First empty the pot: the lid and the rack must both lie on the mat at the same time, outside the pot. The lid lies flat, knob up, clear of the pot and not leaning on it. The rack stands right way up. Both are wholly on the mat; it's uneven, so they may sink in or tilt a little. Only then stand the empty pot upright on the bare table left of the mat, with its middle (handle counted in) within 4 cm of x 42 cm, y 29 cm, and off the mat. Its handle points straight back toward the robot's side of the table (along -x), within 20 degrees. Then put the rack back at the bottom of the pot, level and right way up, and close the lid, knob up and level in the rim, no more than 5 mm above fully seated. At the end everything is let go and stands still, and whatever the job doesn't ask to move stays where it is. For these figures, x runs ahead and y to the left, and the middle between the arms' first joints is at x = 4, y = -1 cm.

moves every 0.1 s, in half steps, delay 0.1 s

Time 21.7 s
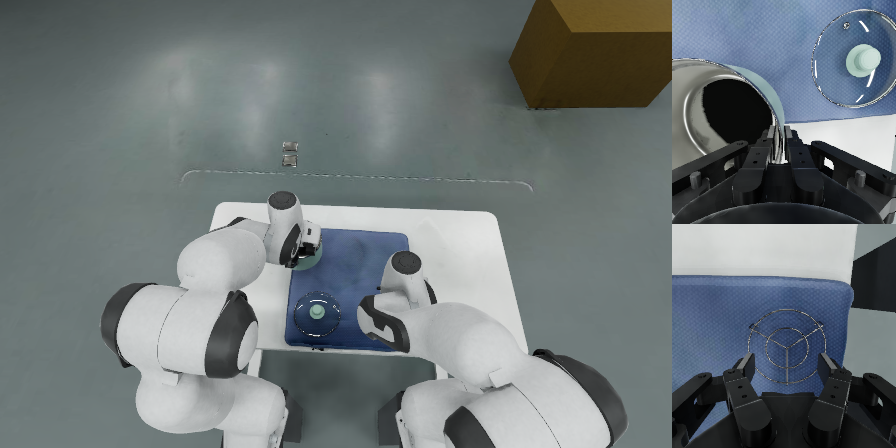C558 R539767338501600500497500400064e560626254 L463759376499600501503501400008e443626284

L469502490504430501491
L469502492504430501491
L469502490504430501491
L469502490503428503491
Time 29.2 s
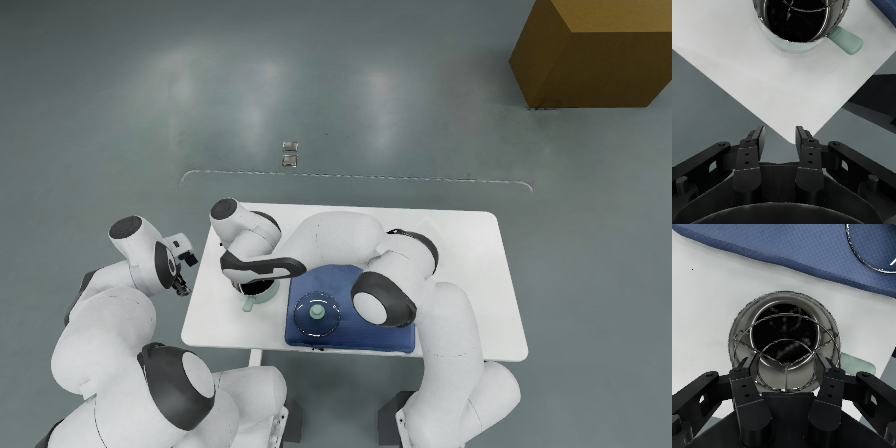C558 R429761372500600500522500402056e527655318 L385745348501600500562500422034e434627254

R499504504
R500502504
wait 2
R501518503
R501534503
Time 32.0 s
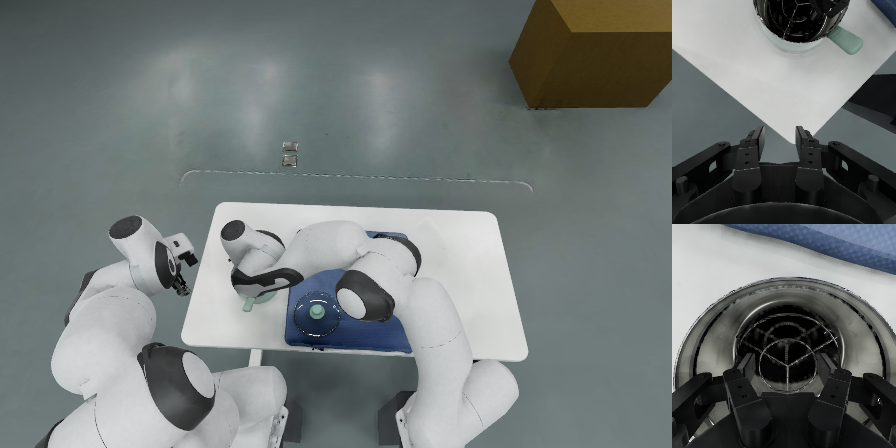C558 R428784373500600501522501402064e522665322 L385745348501600500562500422034e434627254

R502404494
R519392488
R534392479
R574442458498500499484
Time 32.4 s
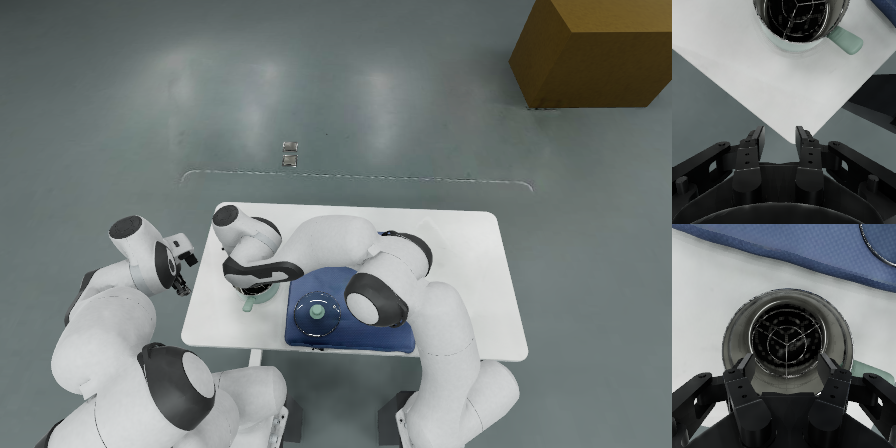C558 R431763371501600501522501402064e528654316 L385745348501600500562500422034e434627254

R604488441498498499484
R620522432499498502488
R614516436
R610506437
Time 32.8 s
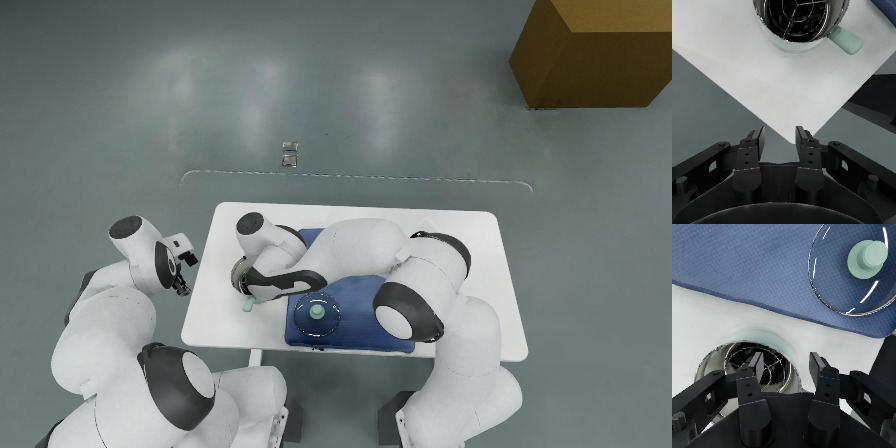C558 R453763360501600501522501403048e539640305 L385745348501600500562500422034e434627254

R610508435
R602510440
R595510446
R569506458
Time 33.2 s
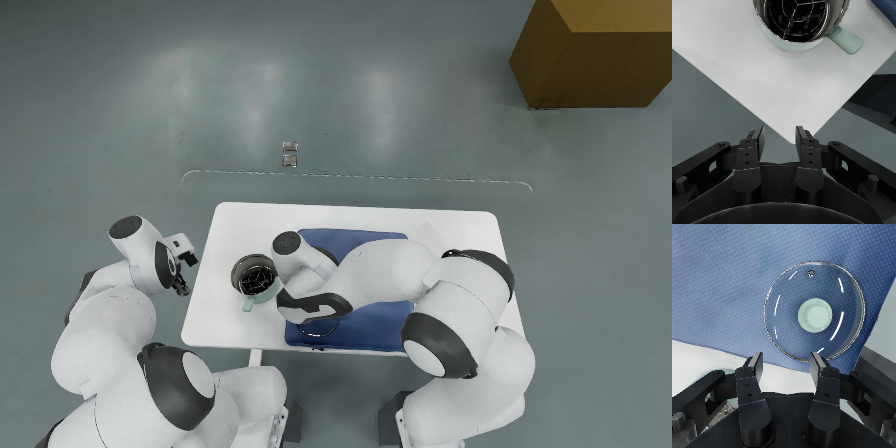C558 R474765348501600501523501403048e547631291 L385745348501600500562500422034e434627254

R551504468
R529502481
R521502489497498501500
R510500495
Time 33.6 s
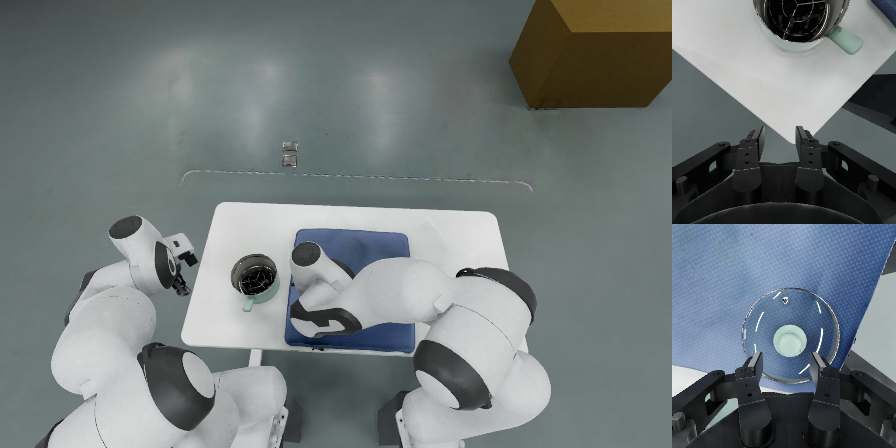C558 R482765343500600500523500403048e549628283 L385745348501600500562500422034e434627254

R505500498
hold
hold
hold
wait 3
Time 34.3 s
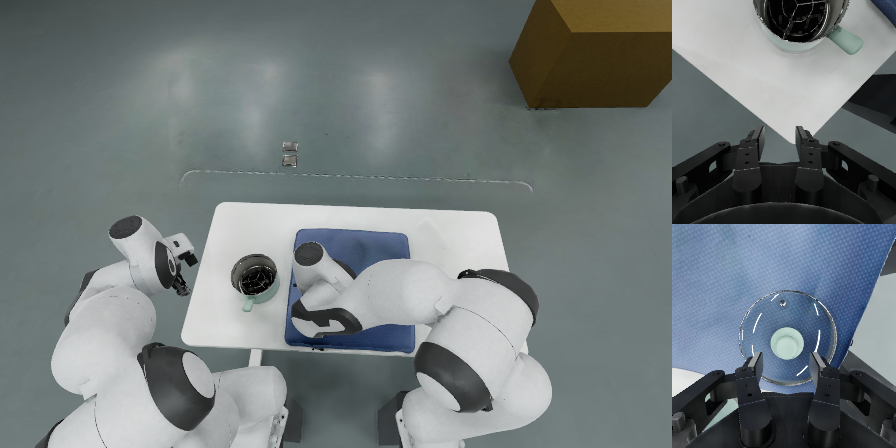C558 R482765343500600500523500403048e549628284 L385745348501600500562500422034e434627254

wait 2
R504520501497500503500
R507540503492500505500
R506554502493500506500
R499550504
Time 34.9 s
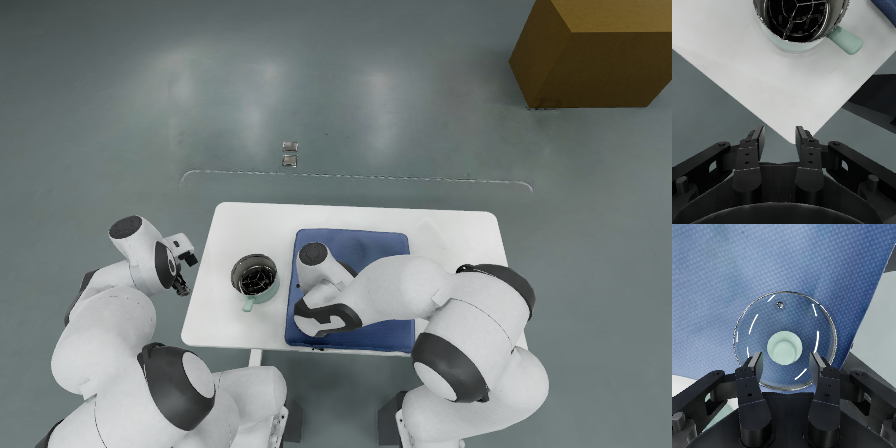C558 R484772343497600496523496403048e549629288 L385745348501600500562500422034e434627254

R496532500
R496522499
R499514502
R499512502
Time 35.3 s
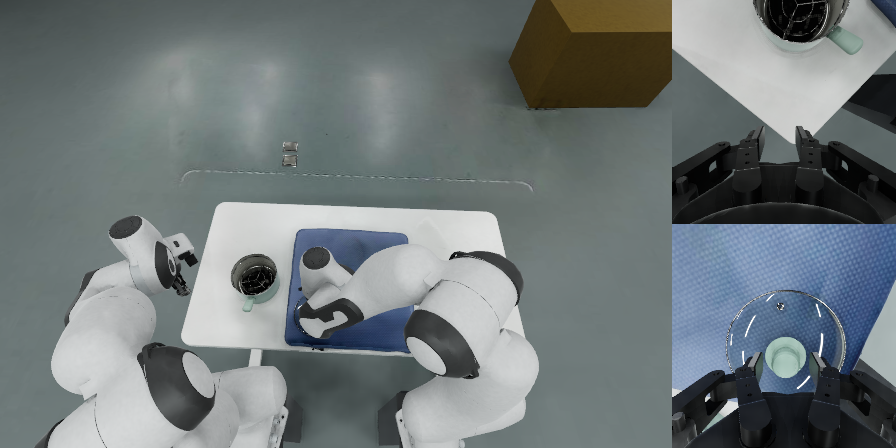C558 R484777343497600496524497403048e548631294 L385745348501600500562500422034e434627254

R497506501500500500460
R497504501500500500460
R497502501500500500460
R500502500500500500465
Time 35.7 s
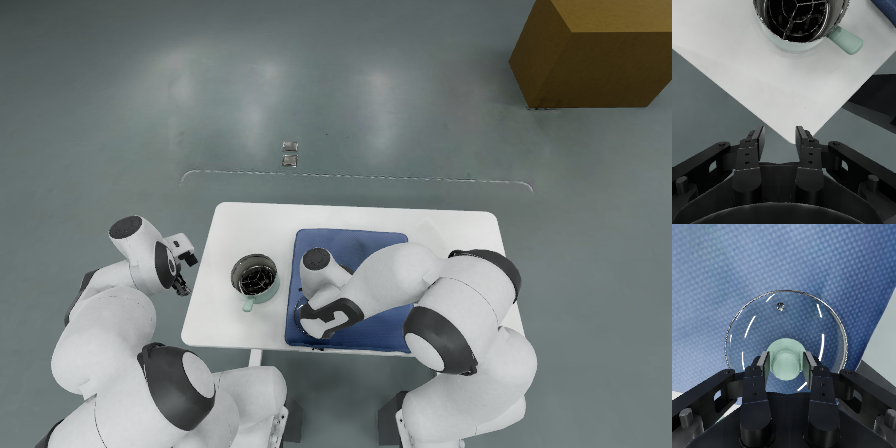C558 R483778343497600496524497403029e548632295 L385745348501600500562500422034e434627254

R500502500500500500471
R500502500500500500471
R500484500500500500471
R500466500
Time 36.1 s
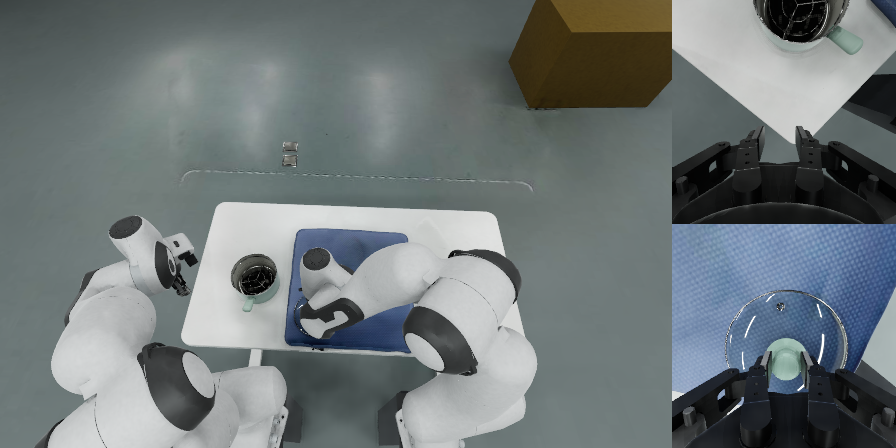C558 R483777343497600496524497403029e548631292 L385745348501600500562500422034e434627254

R497426501
R497404501
R468400516
R439412530499500497490
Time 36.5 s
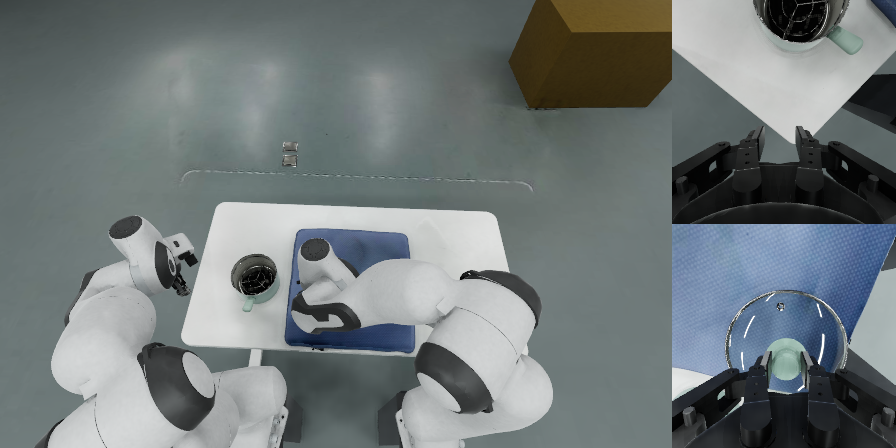C558 R482760344497600498524498403029e549628284 L385745348501600500562500422034e434627254

R406456550499500497490
R396490559501500496490
R389512562503502497490
R389506562502502494490
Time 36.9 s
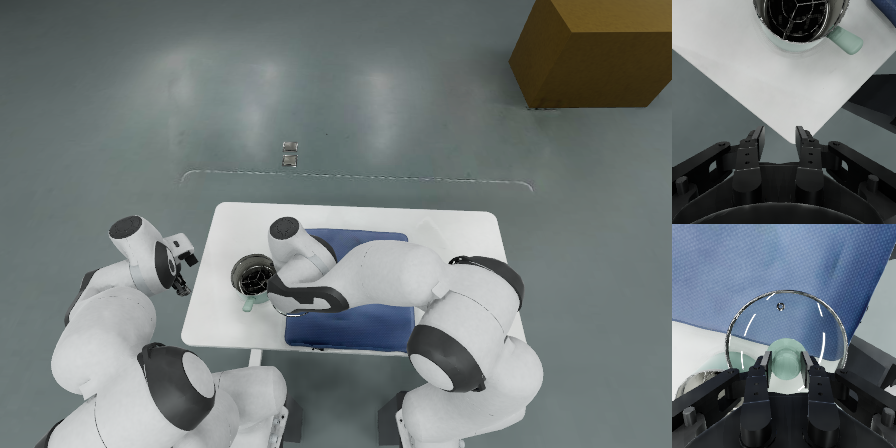C558 R461755354498600498524498403029e545633294 L385745348501600500562500422034e434627254

R392496564504500495490
R391500561504500495490
R409504553
R423502546
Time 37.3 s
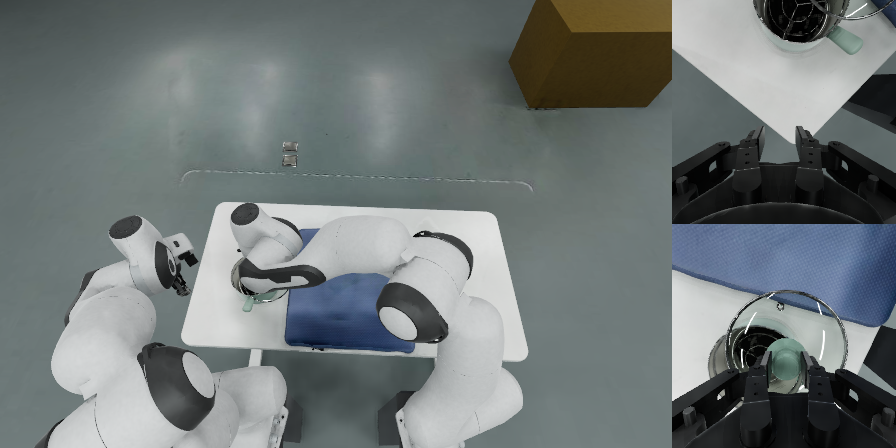C558 R439756366500600500524500403029e536644310 L385745348501600500562500422034e434627254

R448498536501502496490
R462500526
R477502517
R482500513503500499490
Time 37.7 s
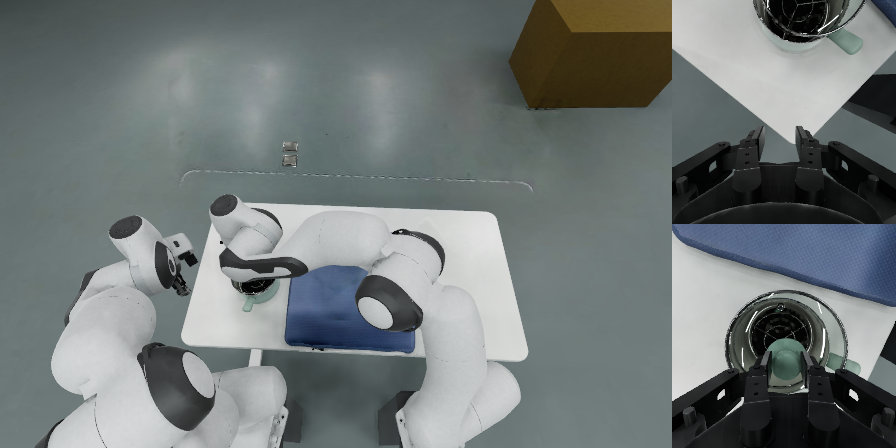C558 R430756371501600500523500403029e529652316 L385745348501600500562500422034e434627254

R491498512
R493500508
R496500505
R499500504
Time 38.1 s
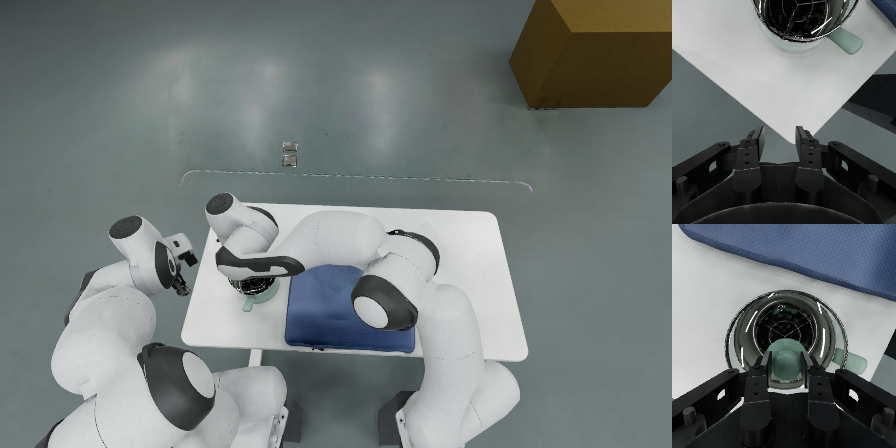C558 R429756372501600500523500403029e527654316 L385745348501600500562500422034e434627254

hold
hold
hold
hold
hold
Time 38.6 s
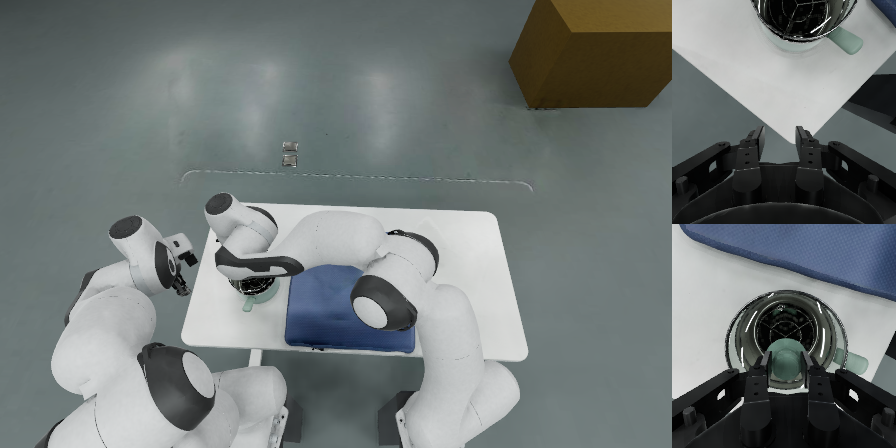C558 R429755372501600501523500403029e527654316 L385745348501600500562500422034e434627254

hold
R499508502
R500512500
R500512500
R498512499
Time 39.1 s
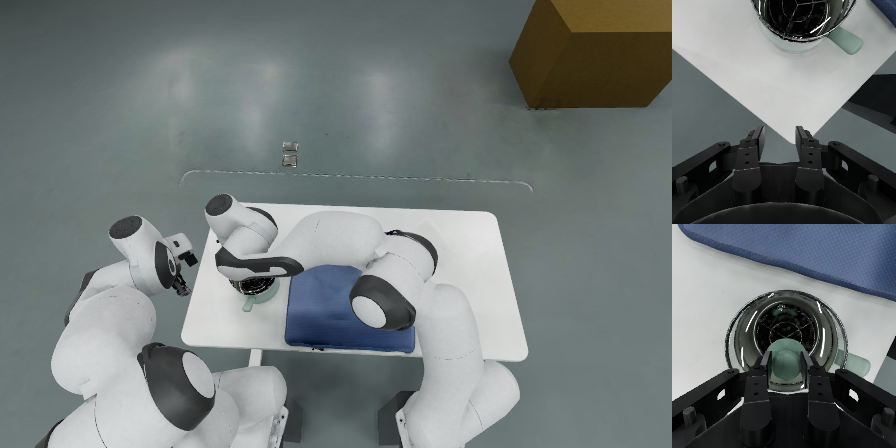C558 R429758372502600501523500403029e527655317 L385745348501600500562500422034e434627254

R500512500
R500512500
R500512500
R500512500
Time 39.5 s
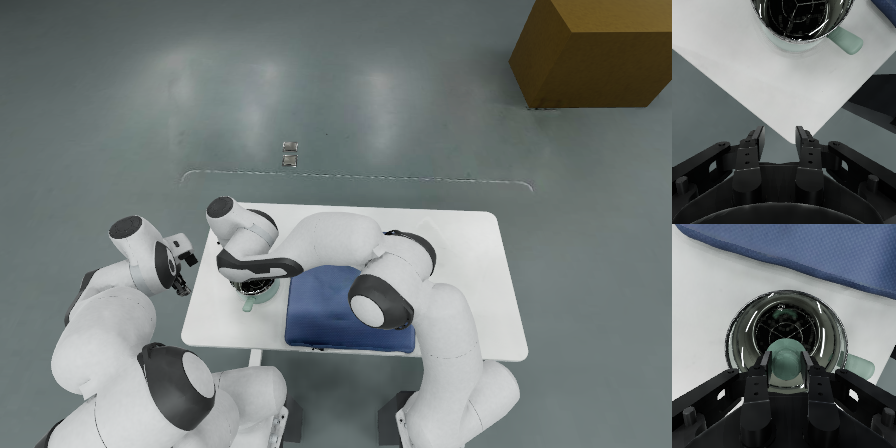C558 R429760372502600501523500403029e526655317 L385745348501600500562500422034e434627254

R498512499
R500512500
R500510500
R500510500
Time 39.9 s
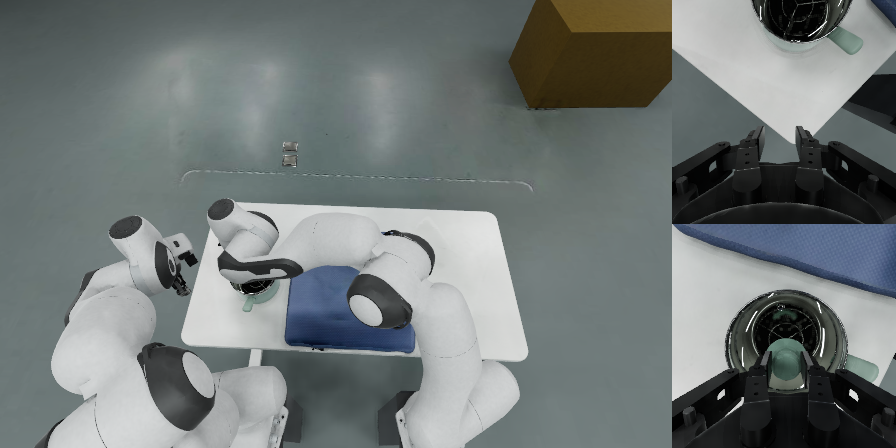C558 R429762372502600501523500403029e526656318 L385745348501600500562500422034e434627254

R500512500
R500512500
R500512500
R500510500
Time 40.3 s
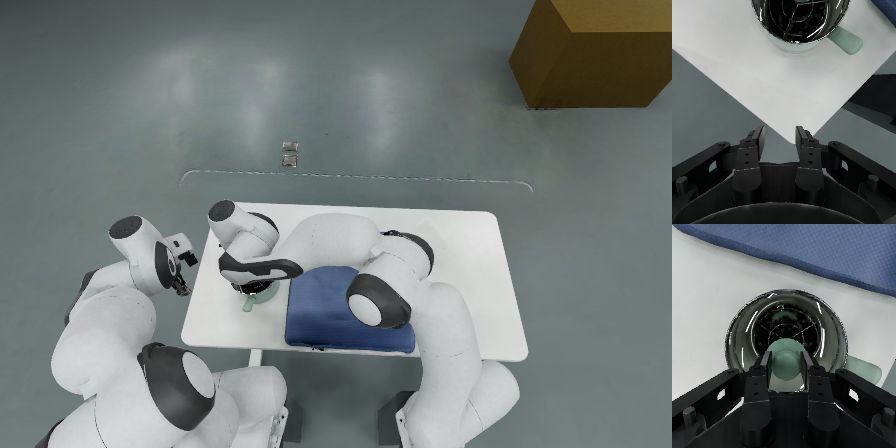C558 R429763372502600501523500403029e525657318 L385745348501600500562500422034e434627254

R500500500
R500500500
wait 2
R500500500500500500529
R500500500500500500529
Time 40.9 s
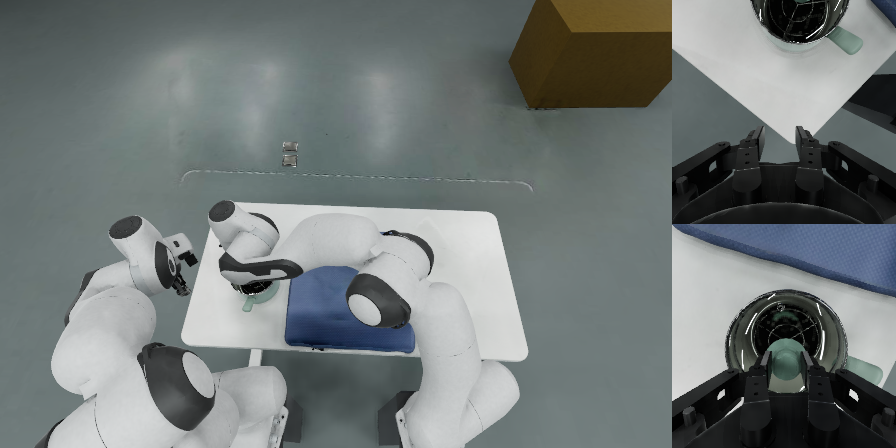C558 R429763372502600501523500403029e525657318 L385745348501600500562500422034e434627254

R500500500500500500529
R500500500500500500521
R501482498500500500512
R501462498
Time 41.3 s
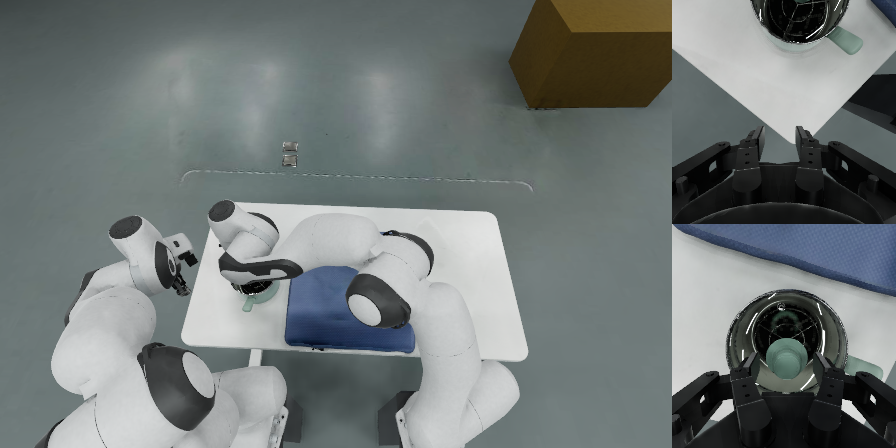C558 R428763372501600501523501403058e526656317 L385745348501600500562500422034e434627254

R505430498
R508414497497500501500
R511426498
R514444497
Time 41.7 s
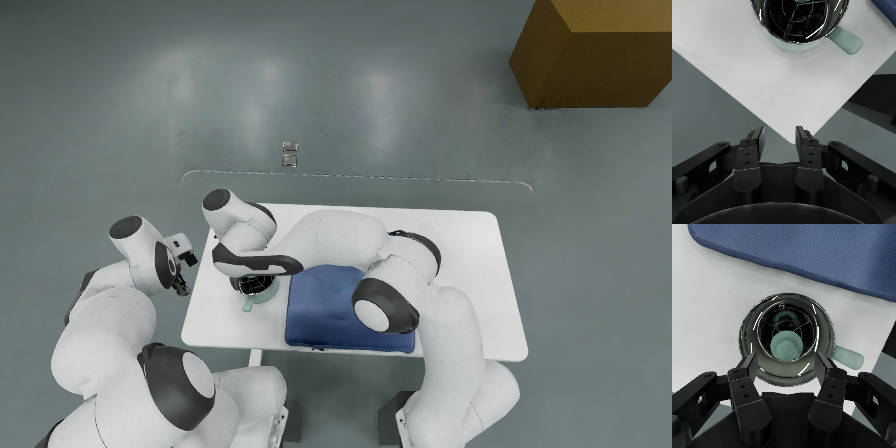C558 R430746373501600501523501403058e528651314 L385745348501600500562500422034e434627254

R510474497
R508482497
R505494498
R503498497
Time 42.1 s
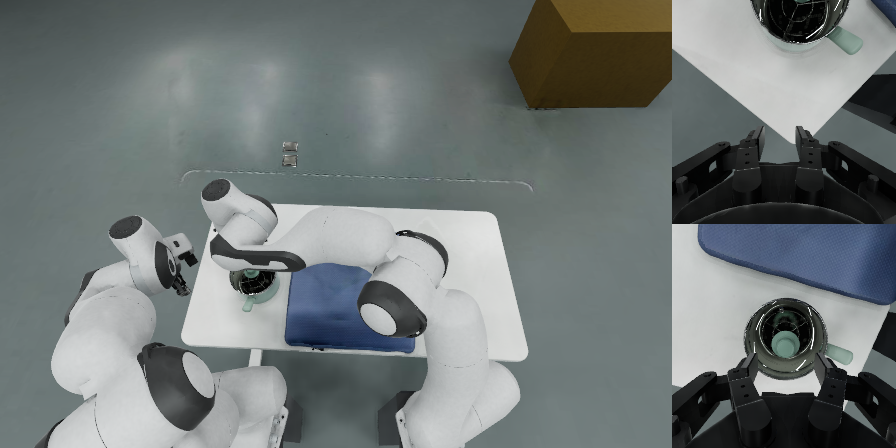C558 R431742373501600501523501403058e530649312 L385745348501600500562500422034e434627254

hold
hold
hold
hold
hold
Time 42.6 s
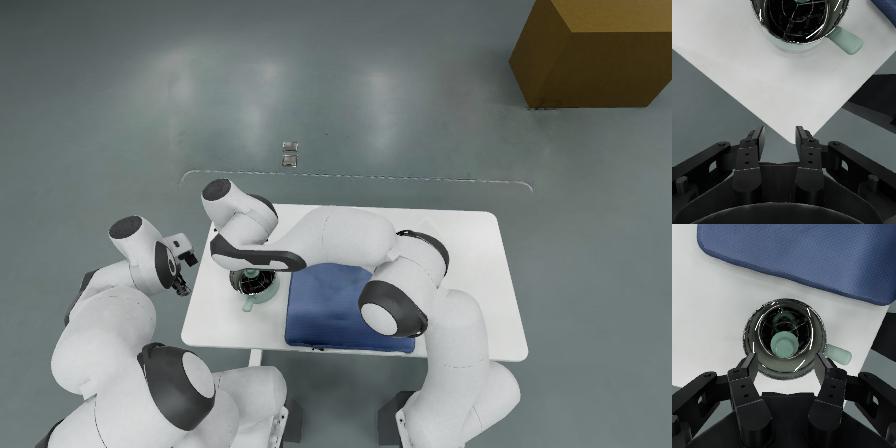C558 R431742372501600500523500403058e530648312 L385745348501600500562500422034e434627254

hold
hold
hold
hold
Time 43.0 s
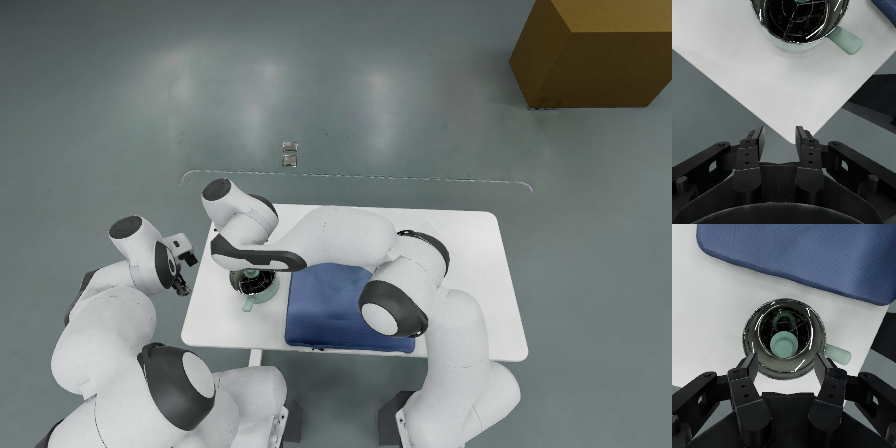C558 R431742372501600500523500403058e530648312 L385745348501600500562500422034e434627254

hold
hold
hold
hold
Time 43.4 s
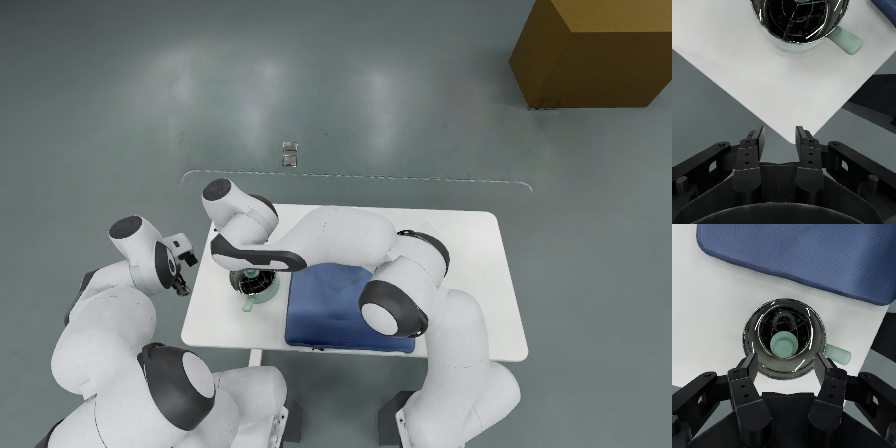C558 R431742372501600500523500403058e530648312 L385745348501600500562500422034e434627254

hold
hold
hold
hold
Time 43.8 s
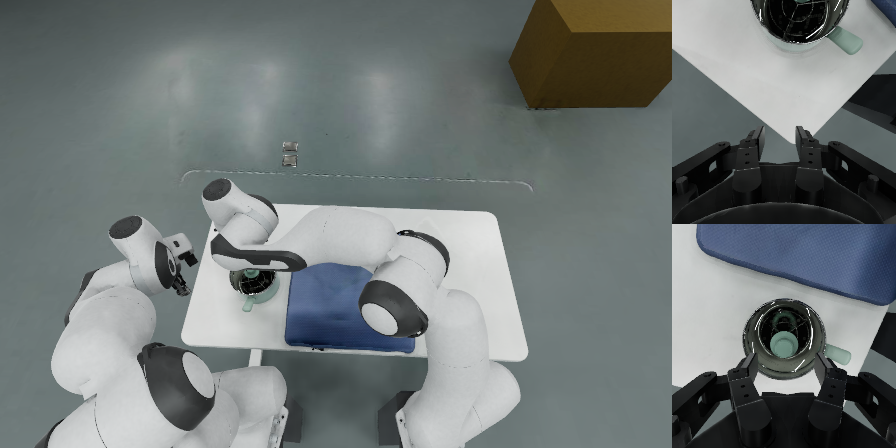C558 R431742372501600500523500403058e530648312 L385745348501600500562500422034e434627254

done
